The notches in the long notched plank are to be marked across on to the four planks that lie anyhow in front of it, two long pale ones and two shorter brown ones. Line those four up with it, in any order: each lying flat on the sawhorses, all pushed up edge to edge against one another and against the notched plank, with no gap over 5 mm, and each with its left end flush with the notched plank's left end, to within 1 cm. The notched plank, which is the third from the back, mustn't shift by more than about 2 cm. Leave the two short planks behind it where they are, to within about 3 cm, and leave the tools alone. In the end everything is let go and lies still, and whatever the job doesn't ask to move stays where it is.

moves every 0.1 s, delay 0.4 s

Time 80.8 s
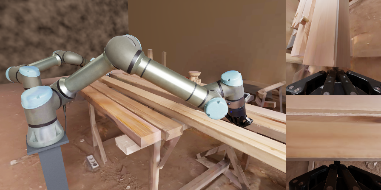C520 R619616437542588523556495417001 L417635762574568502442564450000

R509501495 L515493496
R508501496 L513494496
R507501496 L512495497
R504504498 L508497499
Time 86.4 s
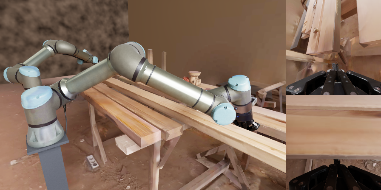C520 R624620433542588523556496417001 L395611761574567501442565451001

L499496501
L499497500
L500497500
L500497500
L500498500
L500498500
L500498500
L500497500
L500497500
L500498500
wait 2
L501499500
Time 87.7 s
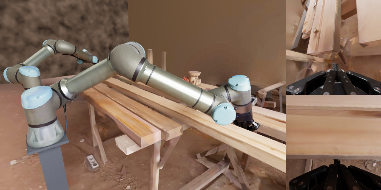C520 R624620433542588523556496417001 L395610761574567501442565451001

L502499499498498500500
L504500497496496501500
L506500494493493502500
L509501492492491503500
L510501490490489504500
L512501489489487505500
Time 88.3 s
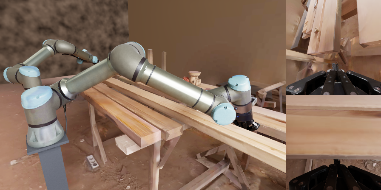C520 R624620433542588523556496417001 L395610760574567501443564449001

L512500487488485505500
L513500486487484505500
L512500484486482505500
L513499483486480505500
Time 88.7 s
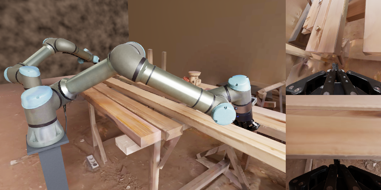C520 R624620433542588523556496417001 L398611758571570503447556436001

L512499482486479505500
L512499482486478505500
L511499481486477504500
L510498480487476504500
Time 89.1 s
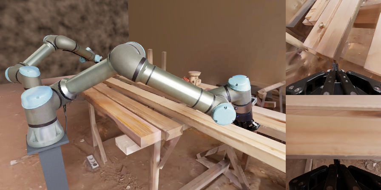C520 R624620433542588523556496417001 L402611752565576505459541418001

L509497480488476503500
L508497480489476503500
L507497480489476503500
L506497480490477502500
